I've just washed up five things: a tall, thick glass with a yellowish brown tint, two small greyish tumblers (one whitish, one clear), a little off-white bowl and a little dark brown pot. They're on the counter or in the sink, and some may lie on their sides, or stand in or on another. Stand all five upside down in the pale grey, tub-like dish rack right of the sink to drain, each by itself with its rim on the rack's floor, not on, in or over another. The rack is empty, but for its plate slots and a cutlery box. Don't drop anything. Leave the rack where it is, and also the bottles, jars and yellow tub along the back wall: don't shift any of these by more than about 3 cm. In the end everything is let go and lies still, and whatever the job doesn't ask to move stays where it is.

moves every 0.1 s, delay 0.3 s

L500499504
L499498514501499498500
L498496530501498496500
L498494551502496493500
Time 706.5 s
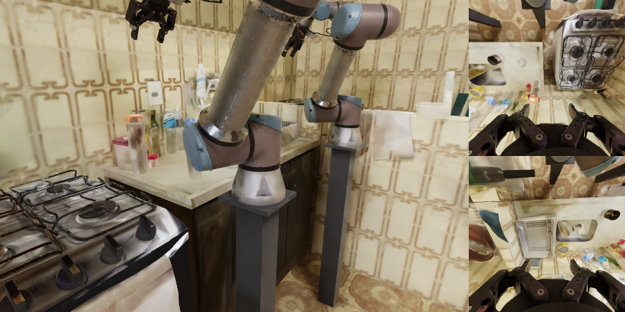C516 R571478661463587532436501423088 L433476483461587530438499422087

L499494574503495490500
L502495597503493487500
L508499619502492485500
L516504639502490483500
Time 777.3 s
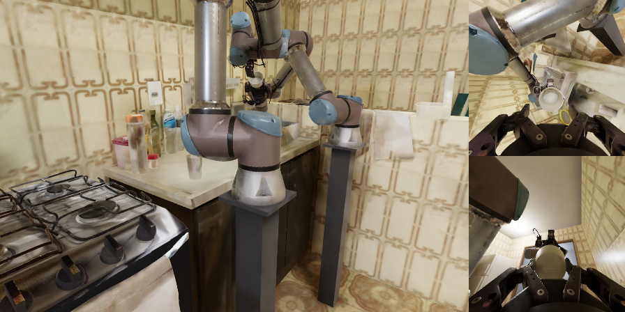C516 R528504623482443420403496525068 L525494613523557579485582445087

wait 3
R501501500
R504503499501499500490
R509506498504497501490
R515511496507495501490
R521515495511494502490
R526520493514492503490
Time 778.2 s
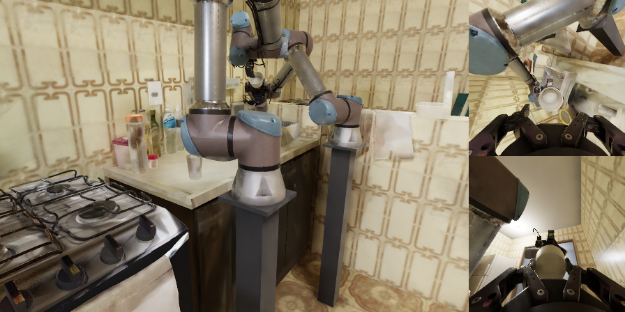C516 R528504623482443420403496525068 L525494612523557579485582445087

R530527493518491503490
R534533494521490503490
R536540497525489502490
R538547500528489500490
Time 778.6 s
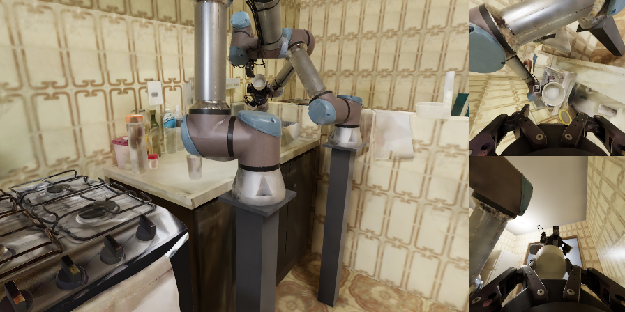C516 R533508621486449415402493520068 L525494612523557579485582445087

R538553505532489499490
R538559511535490497490
R536564519539491495490
R535567527542493493490
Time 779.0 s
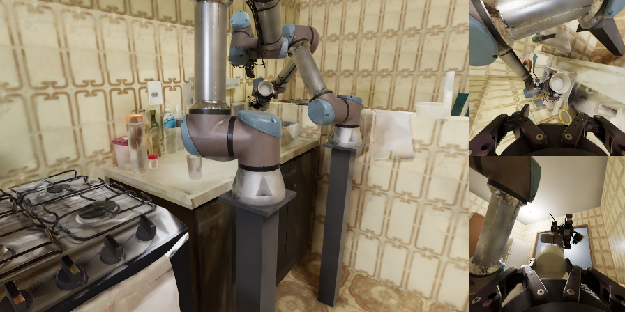C516 R542517620495467406401489509068 L525494612523557579485582445087

R532569537545495490490
R530568547547498489490
R527566557548501487490
R525562567549504486490
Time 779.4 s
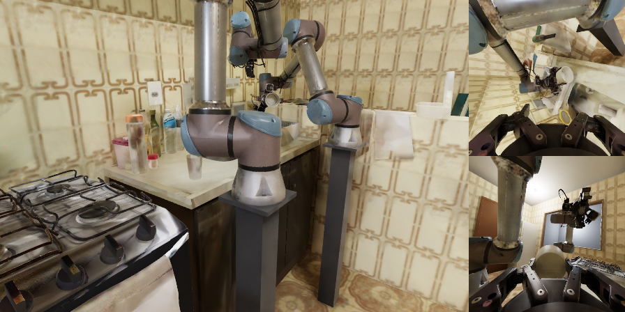C516 R551532624503497400400491498068 L525494612523557579485582445087

R523556577550508485490
R522548585551511485490
R521539591551515485490
R521529595550518485490
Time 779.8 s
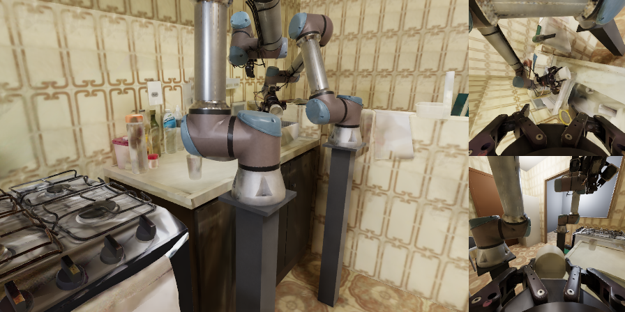C516 R557548636505535407400503496068 L525494612523557579485582445087

R521518598548520486490
R521508598546522488490
R522499596544523489490
R522491592542523491490
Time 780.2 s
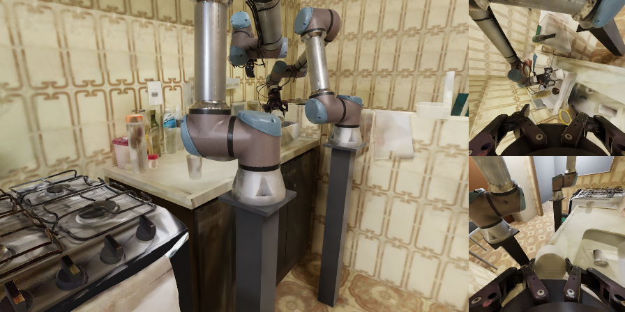C516 R562558654503567425401514508068 L525494612523557579485582445087

R523484586539523492490
R522479578536523494490
R521476570532521496490
R519475560528519497490
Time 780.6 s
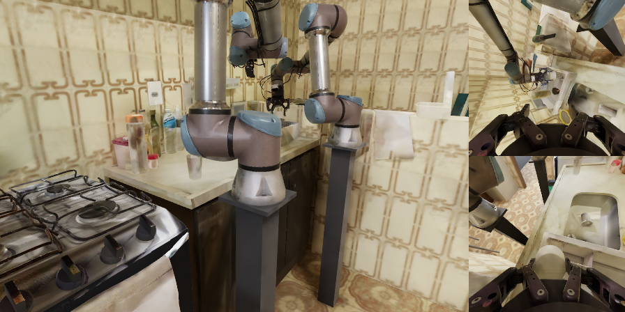C516 R568560680500591459407516534068 L525494612523557579485582445087

R517476550524516498490
R514479539519513498490
R510484528514510499490
R507489518509506499490
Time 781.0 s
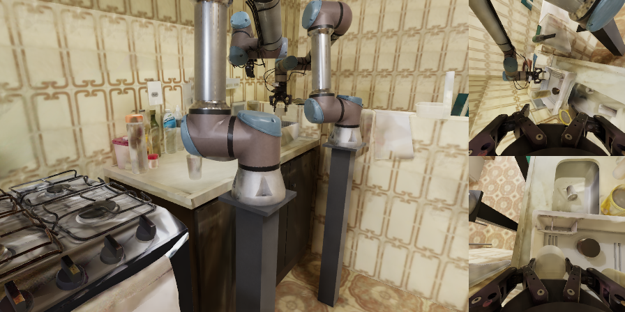C516 R573555697500599485416508553068 L525494612523557579485582445087

R504493511505504500490
R502496506503502500490
R501497503
R501498502
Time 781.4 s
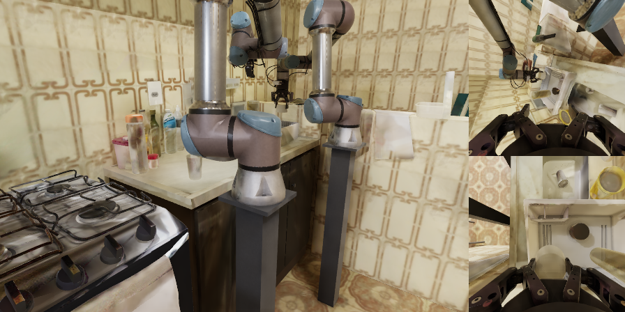C516 R576551704500600498421501561068 L525494612523557579485582445087

hold
hold
hold
hold
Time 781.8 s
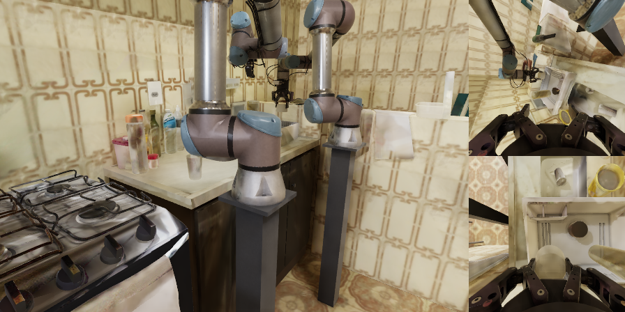C516 R576551705500600500422500562068 L525494612523557579485582445087

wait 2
R495508504
R485528516
R470558530
R455588541
R446611544
R456592534
R458592527
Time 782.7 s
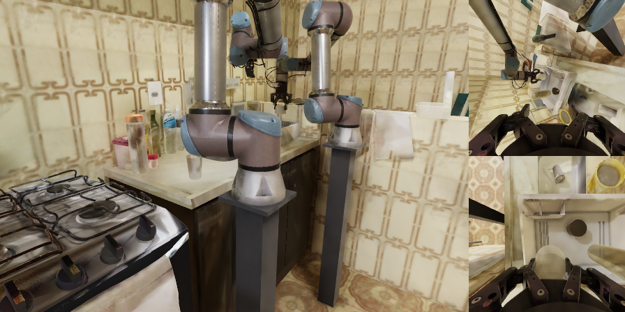C516 R573556709500600500422500562068 L525494612523557579485582445087

R467575518
R476554511
R485535506
R492520503
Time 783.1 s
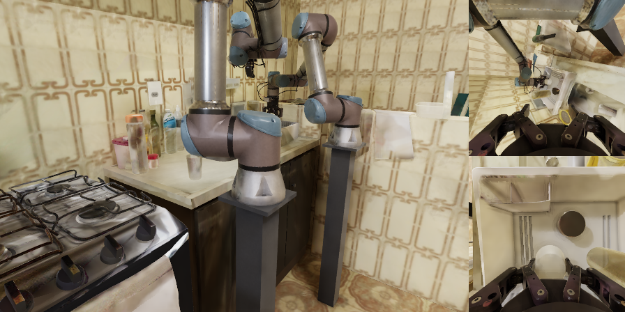C516 R563577718500600500422500562068 L525494612523557579485582445087

R496510501
R498505501
hold
R500498500
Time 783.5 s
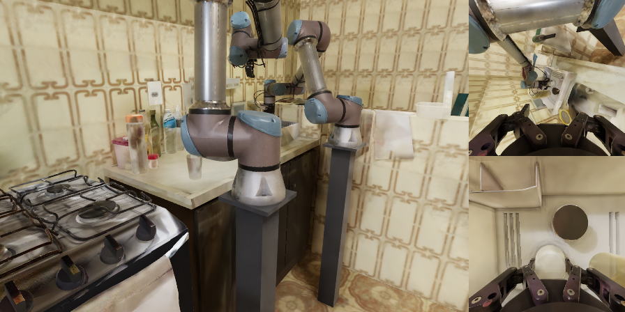C516 R558590720500600500422500562068 L525494612523557579485582445087

R501497500
R501496499
R501497499
R501496500
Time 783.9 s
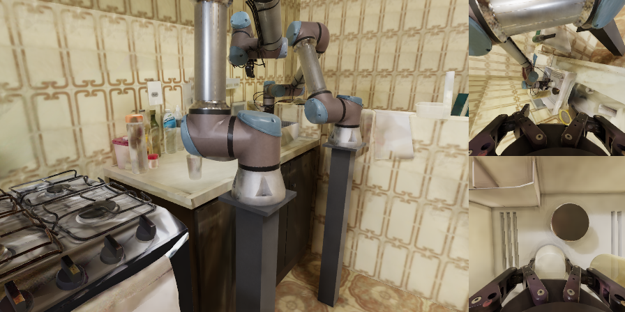C516 R557591721500600500422500562068 L525494612523557579485582445087

R501498500
hold
hold
hold
R500503500
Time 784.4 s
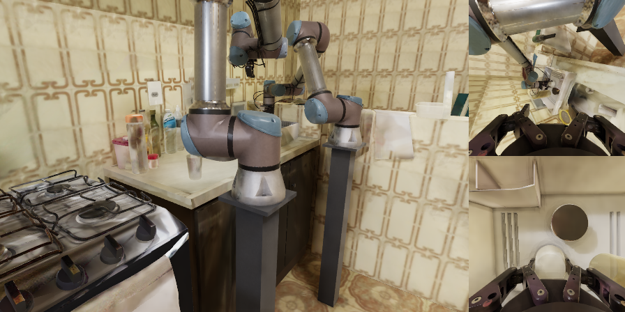C516 R557590720500600500422500562068 L525494612523557579485582445087

R500504500
R499505500
R499505500
R500506500
R500506500
R500506500
R500506500
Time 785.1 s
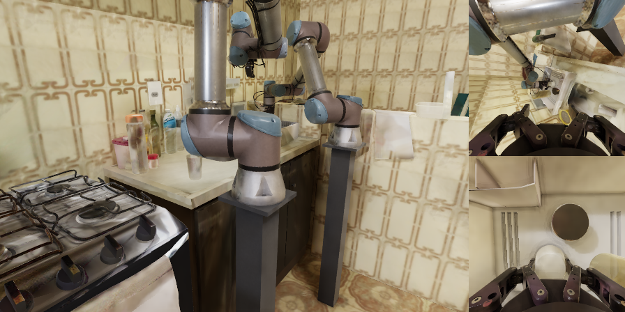C516 R557591721500600500422500562068 L525494612523557579485582445087

R500506499
R499506499
R499506499
R500500500
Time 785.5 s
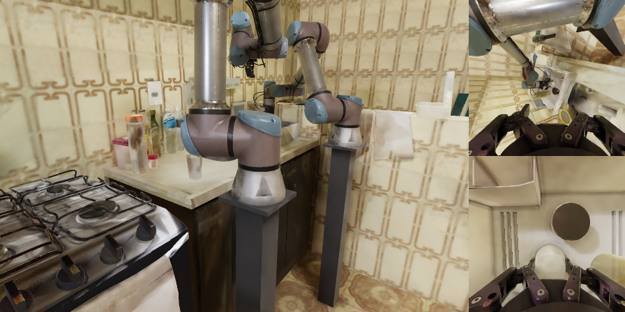C516 R557592721500600500422500562068 L525494612523557579485582445087

hold
R500499500
R500498500
R500497500
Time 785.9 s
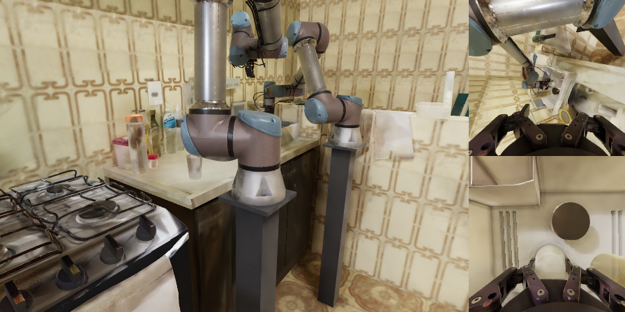C516 R557592721500600501422499562068 L525494612523557579485582445087

R500497501
R500497501
R500498501
hold
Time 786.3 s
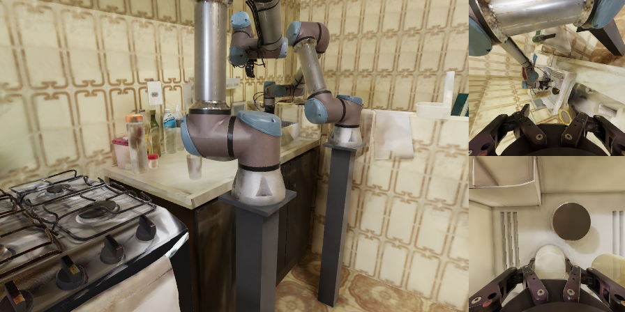C516 R557592720500600500422500562068 L525494612523557579485582445087

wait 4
L500502503499500499500
L499510508495498498500
L498521517490494496500
L497537528484490494500
L495553537478485492500
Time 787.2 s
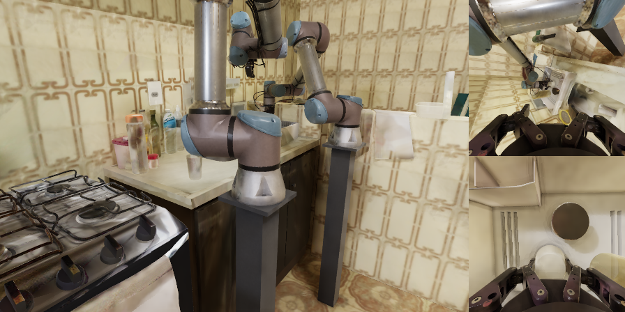C516 R557591721500600500422500562068 L525494612523557579485582445087

L492568544473480490500
L489583548468475490500
L486597549463470490500
L483609546460466490500
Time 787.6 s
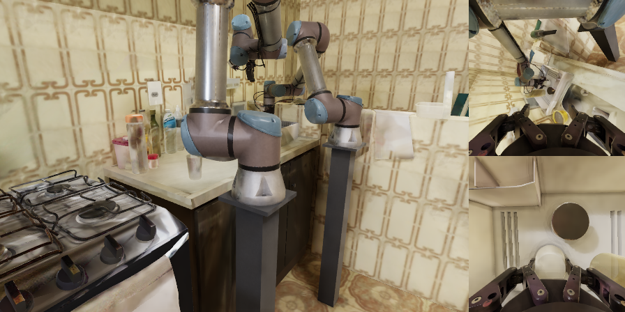C516 R557591721500600500422500562068 L524501618520565573493575435087

L480618541458462492500
L477625533457458494500
L481597522467467497500
L479599514467466499500
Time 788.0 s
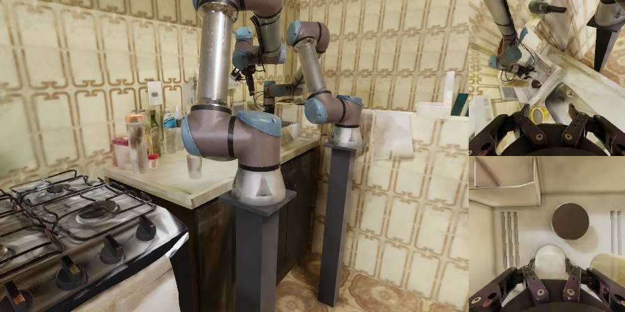C516 R557591721500600500422500562068 L522523630512583555516553417087

L477601507467465502500
L474608500465461505500
L471612492464459508500
L470610485465459510500
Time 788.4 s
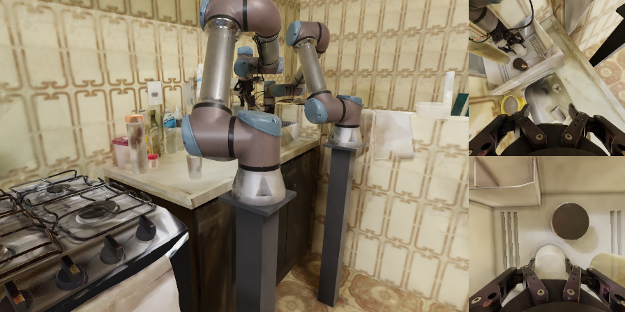C516 R557591721500600500422500562068 L517549636503596529544525414087

L470603478467461513500
L472593474470464514500
L474581472473469514500
L477567473477474513500
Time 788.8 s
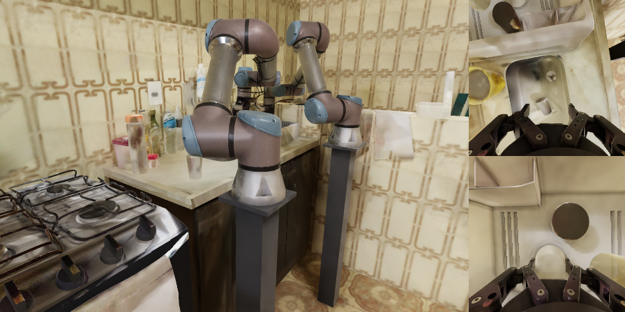C516 R557591721500600500422500562068 L510575635493600499570504429087

L481553476482479512500
L486538482487485509500
L491525488491490506500
L495515493495494504500
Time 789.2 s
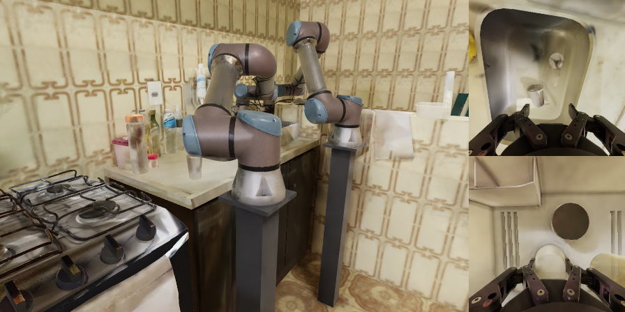C516 R557591721500600500422500562068 L504595629486595473587498450087

L497508496497497502500
L498505498
L499503499
L499502499
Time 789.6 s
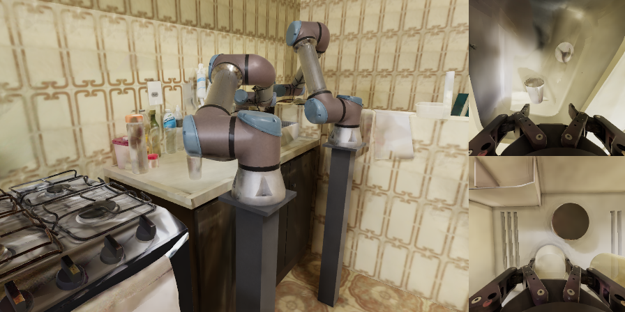C516 R557591721500600500422500562068 L502602626484592463591500459087

L499502499
L492511507
L477530519
L469540524
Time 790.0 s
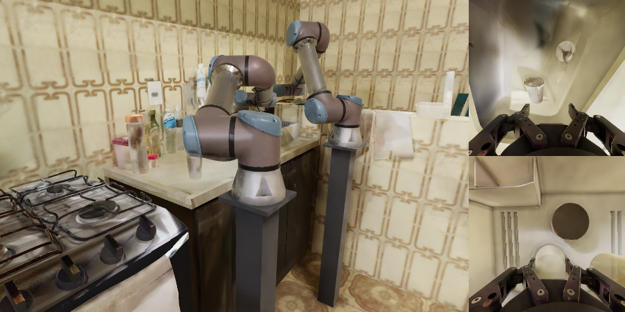C516 R557591721500600500422500562068 L501602626483591462592500460087

L473535521
L480525514
L489514508
L495507504
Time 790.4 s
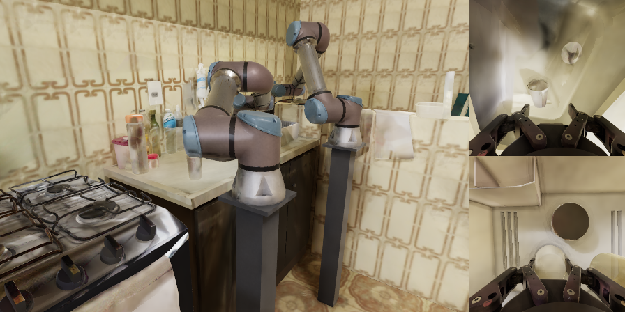C516 R557591721500600500422500562068 L497608629483591462592500460087

L498503502
hold
hold
hold
